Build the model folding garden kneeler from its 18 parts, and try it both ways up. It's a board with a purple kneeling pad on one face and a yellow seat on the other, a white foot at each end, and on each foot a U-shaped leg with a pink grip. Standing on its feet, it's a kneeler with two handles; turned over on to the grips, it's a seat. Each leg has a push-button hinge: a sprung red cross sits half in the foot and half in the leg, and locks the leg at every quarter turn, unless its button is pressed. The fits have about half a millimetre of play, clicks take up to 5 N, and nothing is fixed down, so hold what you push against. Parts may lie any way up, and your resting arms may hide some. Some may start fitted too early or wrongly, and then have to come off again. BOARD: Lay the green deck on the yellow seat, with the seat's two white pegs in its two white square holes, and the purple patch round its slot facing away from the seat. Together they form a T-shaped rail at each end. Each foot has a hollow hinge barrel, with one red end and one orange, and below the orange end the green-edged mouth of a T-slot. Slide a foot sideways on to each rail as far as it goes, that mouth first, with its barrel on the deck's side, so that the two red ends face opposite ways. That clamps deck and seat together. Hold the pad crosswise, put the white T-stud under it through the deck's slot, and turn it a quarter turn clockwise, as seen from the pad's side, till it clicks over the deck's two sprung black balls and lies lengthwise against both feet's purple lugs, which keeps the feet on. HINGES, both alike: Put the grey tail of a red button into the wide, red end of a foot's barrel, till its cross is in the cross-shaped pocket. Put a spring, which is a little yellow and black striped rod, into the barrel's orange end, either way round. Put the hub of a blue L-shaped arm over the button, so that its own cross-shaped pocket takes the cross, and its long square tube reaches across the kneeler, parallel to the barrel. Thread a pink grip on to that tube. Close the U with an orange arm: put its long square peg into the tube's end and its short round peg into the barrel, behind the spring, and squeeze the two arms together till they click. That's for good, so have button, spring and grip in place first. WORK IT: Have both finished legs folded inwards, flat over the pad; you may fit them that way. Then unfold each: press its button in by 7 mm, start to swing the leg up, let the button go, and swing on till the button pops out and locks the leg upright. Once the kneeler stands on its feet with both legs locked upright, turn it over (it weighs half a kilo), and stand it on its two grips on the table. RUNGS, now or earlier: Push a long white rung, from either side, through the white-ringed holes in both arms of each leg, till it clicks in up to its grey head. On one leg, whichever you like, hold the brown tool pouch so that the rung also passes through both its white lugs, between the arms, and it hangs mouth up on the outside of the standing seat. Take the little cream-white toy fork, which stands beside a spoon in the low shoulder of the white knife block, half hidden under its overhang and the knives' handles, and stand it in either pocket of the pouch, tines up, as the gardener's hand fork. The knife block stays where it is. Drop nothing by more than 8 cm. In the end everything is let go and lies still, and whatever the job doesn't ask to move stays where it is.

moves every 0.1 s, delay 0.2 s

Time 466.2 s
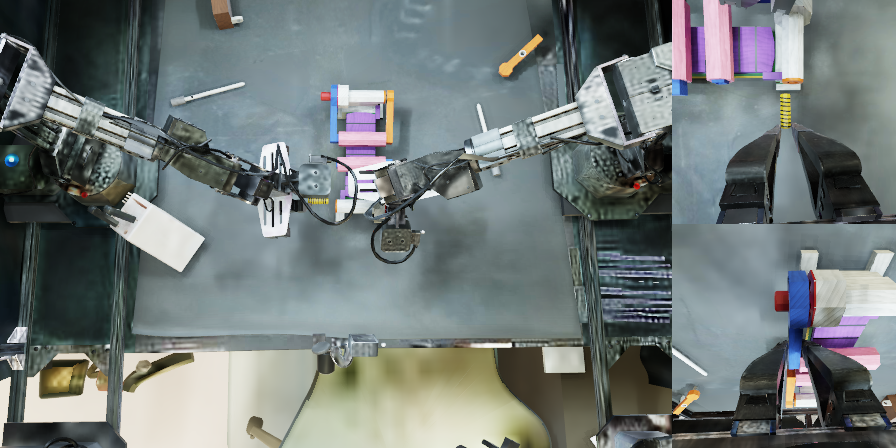C579 R522746319499597525400499498012 L484743308549587501502500400009

L505499492
L508497494499502498492
L510497495499502498492
L509496495499502498492
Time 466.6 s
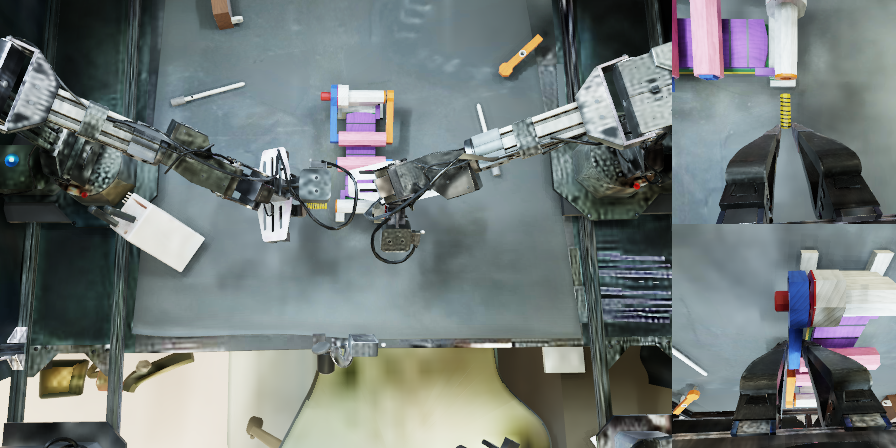C579 R522746319499597525400499498012 L484745306547588500502499400009

L507495496499502498492
L506495496499502497492
L506495496499501497492
L505495496
